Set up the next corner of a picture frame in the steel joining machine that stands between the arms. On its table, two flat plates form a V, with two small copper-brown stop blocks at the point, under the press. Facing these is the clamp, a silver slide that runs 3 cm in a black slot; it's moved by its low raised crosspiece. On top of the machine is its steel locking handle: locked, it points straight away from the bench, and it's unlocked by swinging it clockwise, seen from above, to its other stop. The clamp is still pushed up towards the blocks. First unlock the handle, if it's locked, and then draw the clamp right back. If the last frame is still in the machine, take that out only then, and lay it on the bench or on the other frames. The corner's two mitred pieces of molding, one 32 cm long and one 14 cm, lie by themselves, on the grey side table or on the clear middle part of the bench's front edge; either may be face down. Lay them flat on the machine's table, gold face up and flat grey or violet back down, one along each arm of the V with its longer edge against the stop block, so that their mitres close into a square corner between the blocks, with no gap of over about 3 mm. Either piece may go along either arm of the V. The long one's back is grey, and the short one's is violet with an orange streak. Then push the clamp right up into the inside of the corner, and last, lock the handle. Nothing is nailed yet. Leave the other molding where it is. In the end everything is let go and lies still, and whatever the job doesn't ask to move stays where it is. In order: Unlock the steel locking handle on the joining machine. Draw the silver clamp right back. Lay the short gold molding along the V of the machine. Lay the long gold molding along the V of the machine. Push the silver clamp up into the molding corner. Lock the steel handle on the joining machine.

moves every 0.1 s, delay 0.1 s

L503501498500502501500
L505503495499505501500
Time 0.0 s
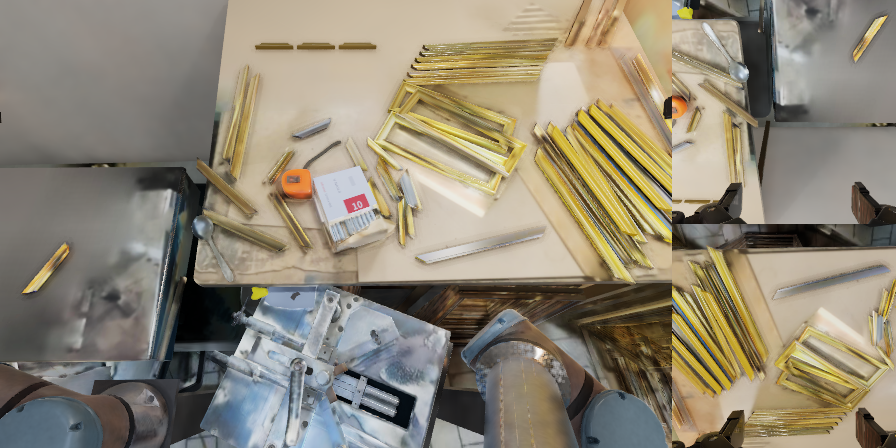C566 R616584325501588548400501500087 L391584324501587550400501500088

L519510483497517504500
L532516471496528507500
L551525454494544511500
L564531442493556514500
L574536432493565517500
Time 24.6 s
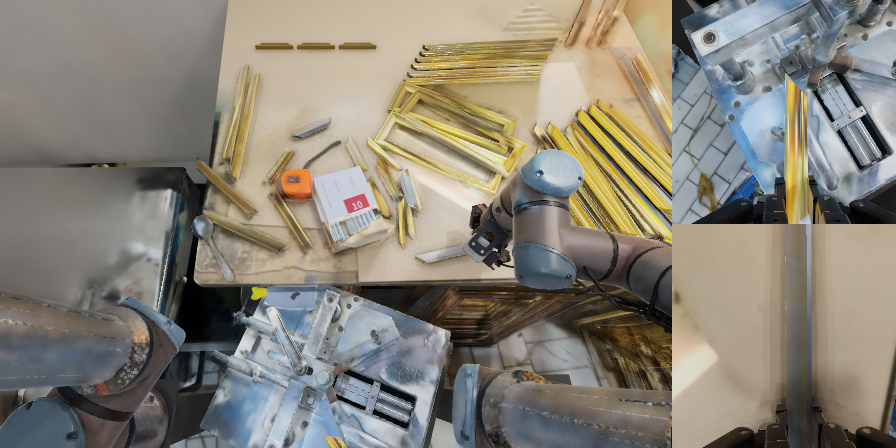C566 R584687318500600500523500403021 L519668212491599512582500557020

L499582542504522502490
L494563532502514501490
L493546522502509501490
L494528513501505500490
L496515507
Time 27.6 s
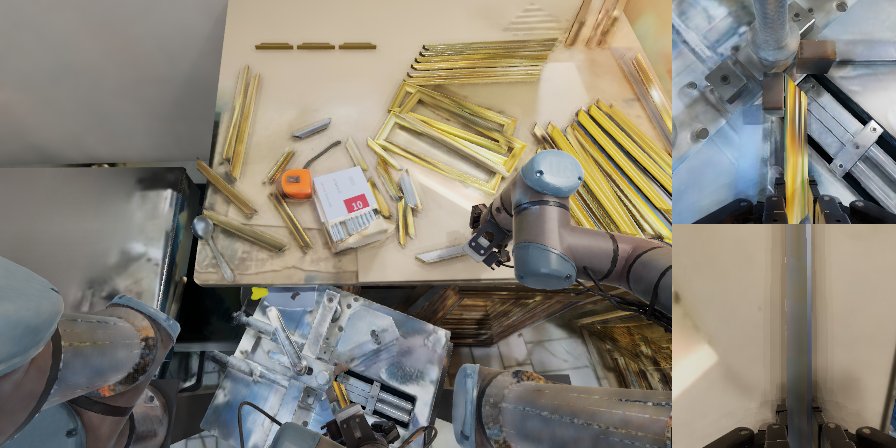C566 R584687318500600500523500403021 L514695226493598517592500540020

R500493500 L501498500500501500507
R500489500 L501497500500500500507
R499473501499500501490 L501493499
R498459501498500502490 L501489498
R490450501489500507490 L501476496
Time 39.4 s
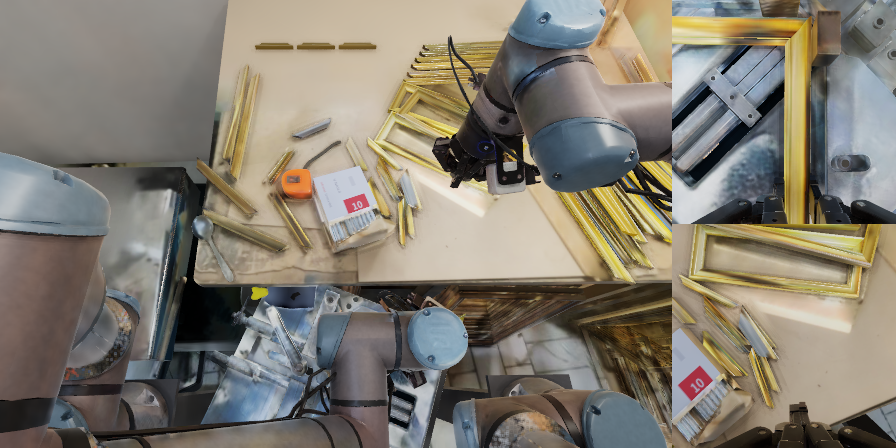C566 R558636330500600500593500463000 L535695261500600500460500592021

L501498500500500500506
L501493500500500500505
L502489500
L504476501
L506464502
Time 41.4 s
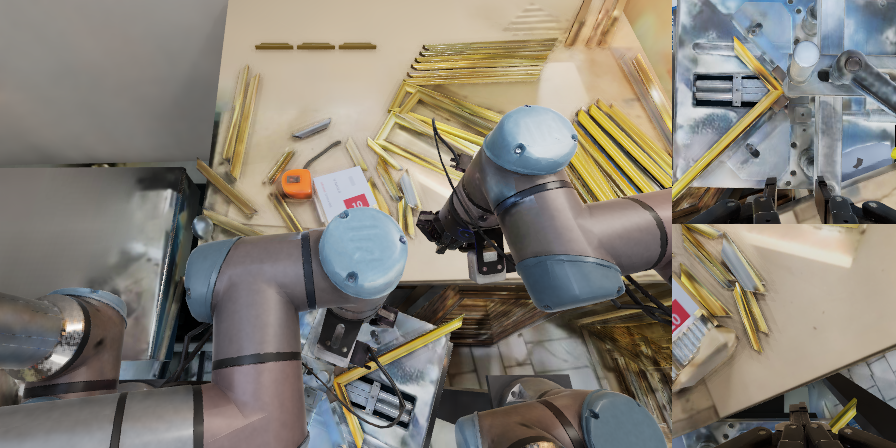C566 R551650300499600500593501463000 L506647275500600500404500527034

R478552390 L414456488500429500500
R478552390 L431471487500444500500
R479552390 L447482488500459500500
R479552391 L467490491500474500500
R479552392 L481495494500485500500
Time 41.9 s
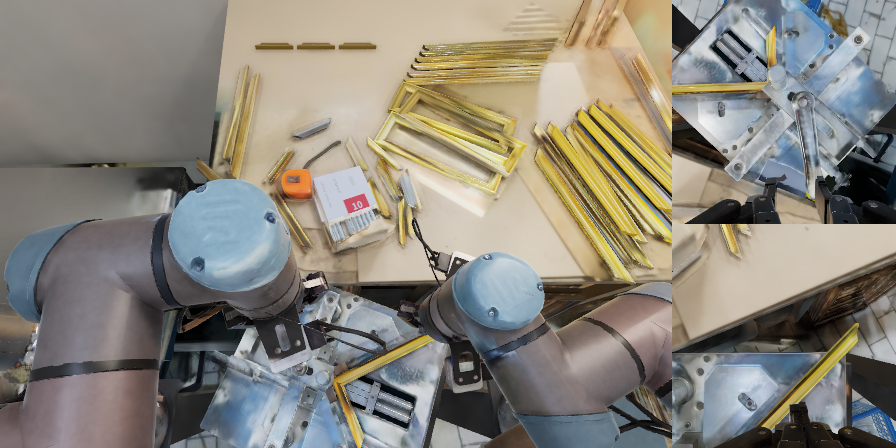C566 R543667264500600500593500463000 L482634272500600500409500458034

R476550406 L490498497500493500500
R474548420 L495499498500497500500
R471543446 L498500499
R469539468
R474530484
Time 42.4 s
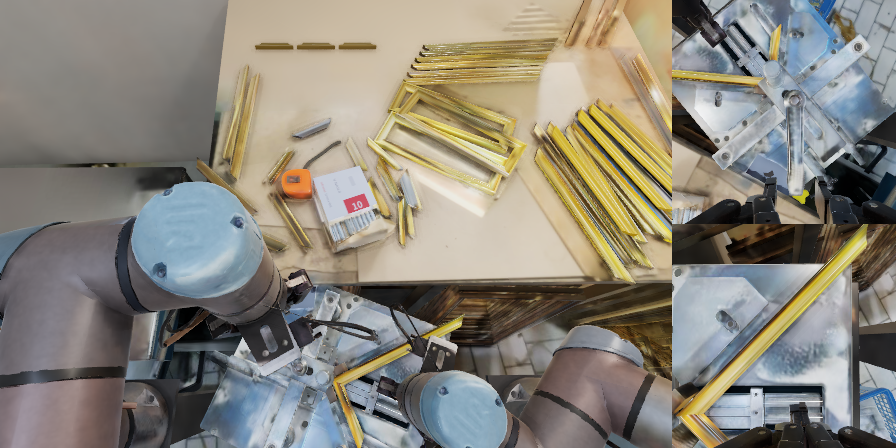C566 R534681240499600500593501463000 L480634271500600500412500452034

R479522494
R486514498
R491508501
R495504501
R498502501
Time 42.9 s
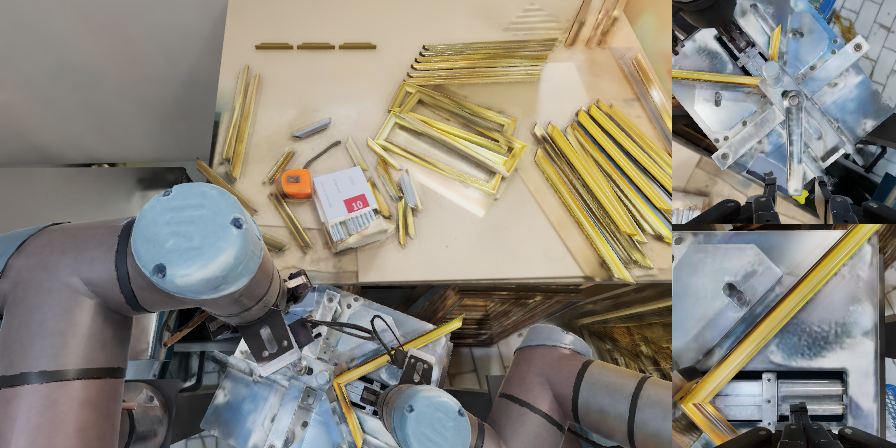C566 R529687238500600500593500463000 L480634271500600500412500452034

hold
hold
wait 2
R499504501
R497508501
R496516501
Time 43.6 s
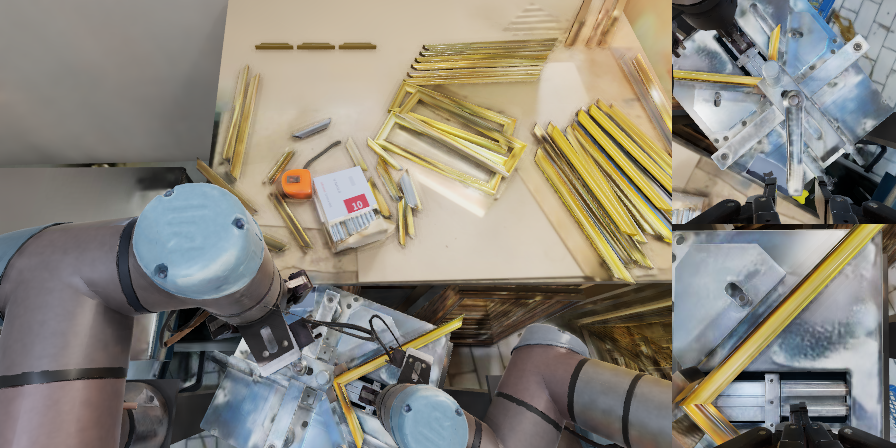C566 R529687239499600500593501463000 L480634271500600500412500453034

R496523501
R497525501
R498526500
R499520500
R500515499
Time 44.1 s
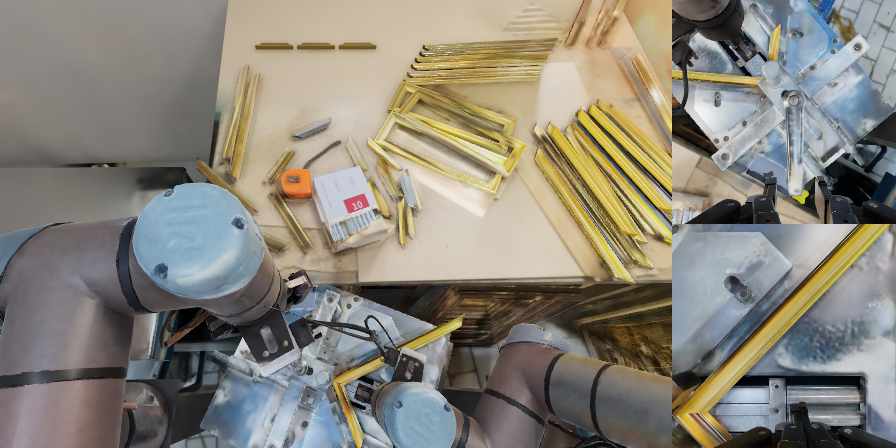C566 R527694239499600500593501463000 L480634271500600500412500453034

R500509499 L500503500
R500505499 L500507500
R497503501 L499516500
R493502502 L499524500
R489501504 L498530500
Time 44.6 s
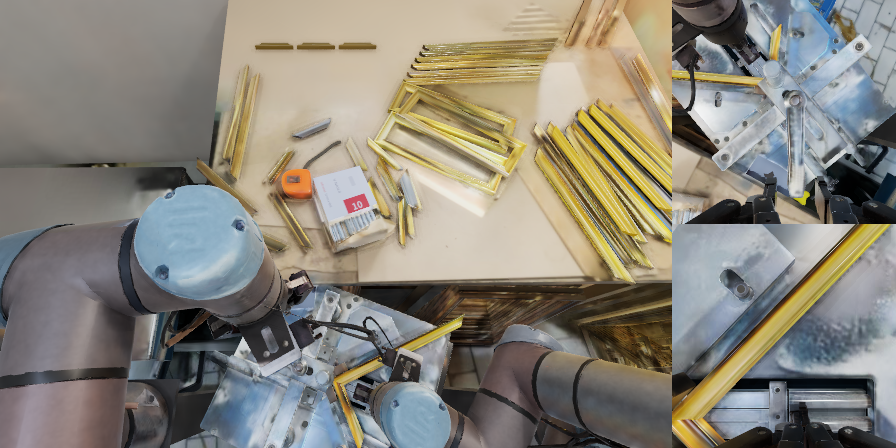C566 R527696239500600500593500463000 L480635271500600500412500453034

R484500506 L498533500500499501500
R482500507 L498534500
R481499508 L498534499
R483499507 L499528499
R485499506 L499522499
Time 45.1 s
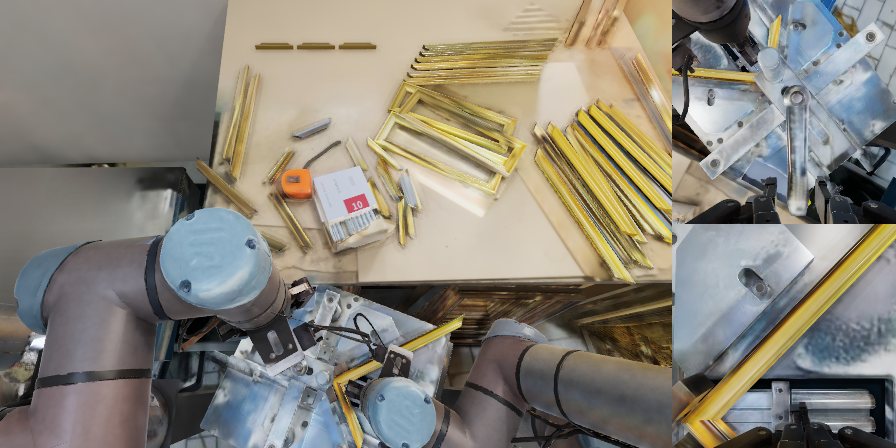C566 R522696241500600500593500463000 L480645271500600500412500452034

R489499504 L499514500
R493500503 L499509500
R496500502 L499505500
R498500501 L499503500
L499502500
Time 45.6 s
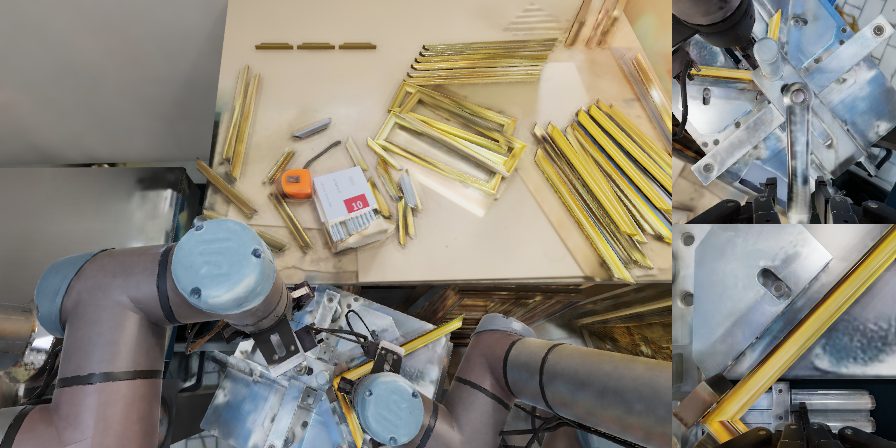C566 R520696242500600500593500463000 L480648271500600500412500452034

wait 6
R500498500 L498500499500497499500
R500497500 L497500498500494499500
R501497499 L489499491500479499500
R503496499 L481499484500465500500
R510489496 L475499473500448500500
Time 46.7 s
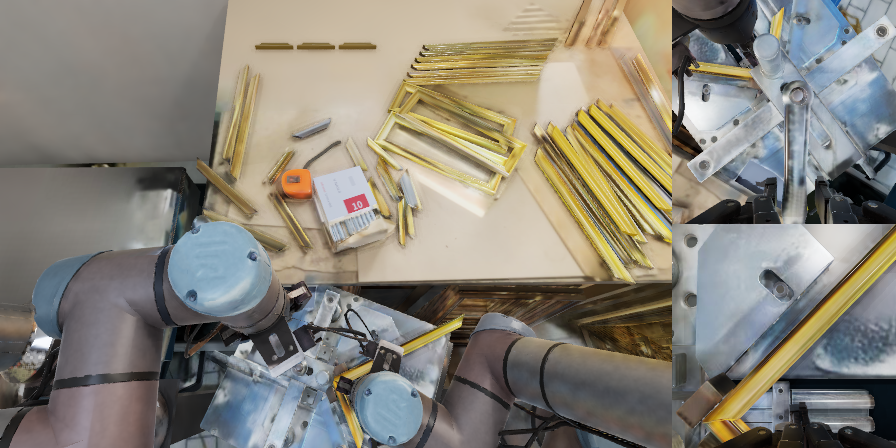C566 R520696242500600500593500463000 L478649270500600500418500443034

R517481494 L471500463500435500500
R524473491 L474500455500426500500
R529466489 L478500449500421500500
R525471490 L487500444500417500500
R520478492 L495500440500413500500
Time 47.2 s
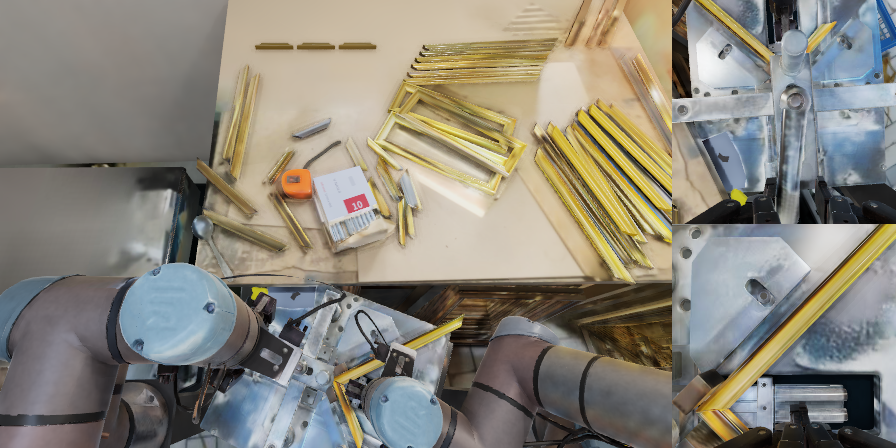C566 R525688240499600500593501463000 L471649259500600500468500405034

R519483501500500500540 L506500437500408500500
R519485509500500500540 L516500435500403500500
R532477527500500500540 L527500437500398500500
R544469543500500500540 L537500439500394499500
R558459559500500500540 L547500445500391499500
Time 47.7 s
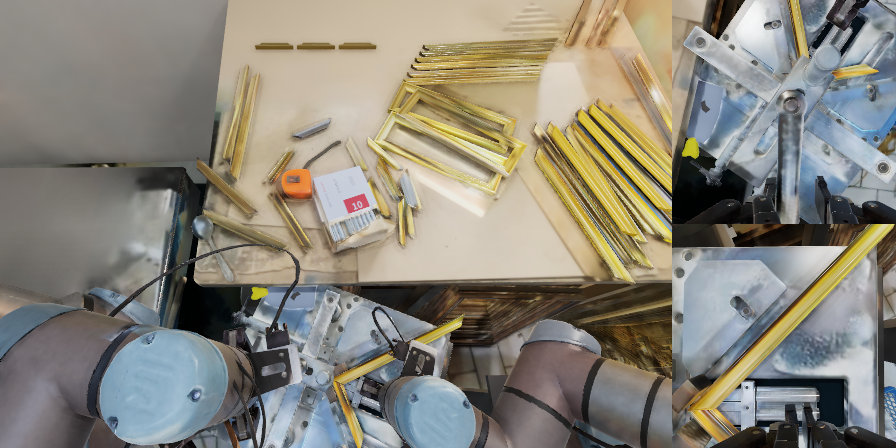C566 R532682244499600501593501463023 L472649246499600500535500406034

R568453569500500499536 L557499450500388499500
R574448575499500499521 L557499459500397499500
R577445578499500499519 L555499468500406499500
R574447574499500500517 L548500475500421499500
R570450569500500500508 L540500483500437500500
